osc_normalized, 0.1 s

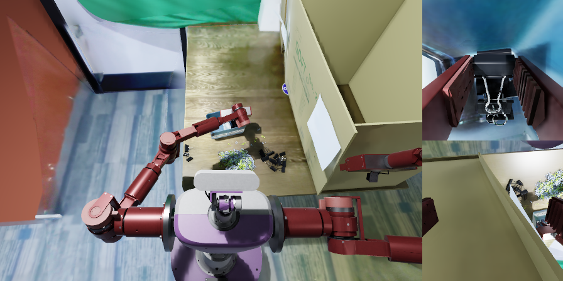R 186 -472 443, 31 5 -95, -2 100 5, 92. L 669 -97 59, 44 -5 -90, 8 -99 10, 31. Camera -181 38 1262, 50 0 -87, 0 -100 0

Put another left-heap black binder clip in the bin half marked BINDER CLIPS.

[0.000, 0.000, 0.000, 0.000, 0.000, 0.000, -1.00, -0.001, -0.002, 0.000, 0.000, 0.000, 0.000, 0.00]
